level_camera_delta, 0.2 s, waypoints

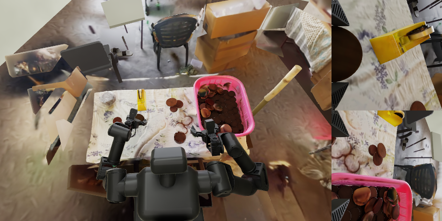R 219 1092 497, -17 62 76, 98 -1 22, 108. L -216 1306 648, 11 77 63, 95 12 -30, 99. Camera 1350, 0 88 48, 100 0 0

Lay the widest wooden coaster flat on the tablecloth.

L585517518501491491460
